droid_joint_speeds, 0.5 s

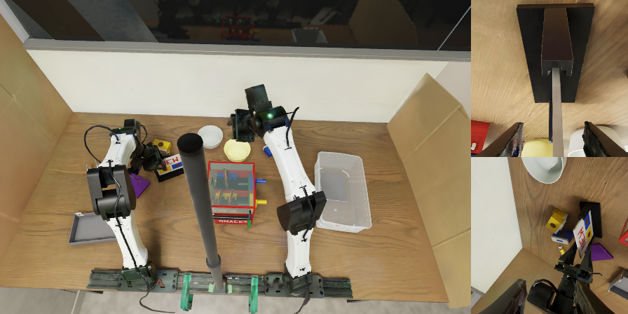R joints 21 116 133 -69 -22 104, 441 -13 313, 38 56 -74, -86 -8 -51, 34. L joints 11 119 97 -61 25 -105, 429 266 93, 17 -38 -91, 90 43 -1, 42. Camera -112 -36 1008, 54 0 -84, 3 -100 2

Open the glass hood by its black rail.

[0.10, -0.34, -0.50, -0.08, 0.14, -1.23, 0.62, 0.09, -0.07, 0.28, -0.38, 0.01, 0.11, 0.51]
